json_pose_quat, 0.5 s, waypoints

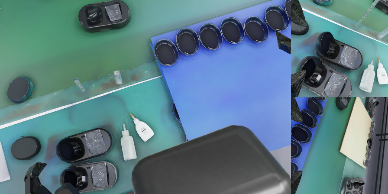R 378 -441 228, 76 31 -58, 37 -93 -1, 95. L 165 307 135, 46 -19 -87, -86 -36 -37, 89. Camera 147 43 1168, 15 -5 -99, -31 -95 0
{"right": {"position": [0.378, -0.441, 0.228], "rotation": [0.090, -0.873, -0.166, -0.450], "gripper": 0.095}, "left": {"position": [0.165, 0.307, 0.135], "rotation": [0.058, -0.786, 0.562, -0.249], "gripper": 0.089}}

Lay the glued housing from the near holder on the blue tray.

{"left": {"position": [0.124, 0.293, 0.101], "rotation": [0.045, -0.679, 0.712, -0.175], "gripper": 0.088}}
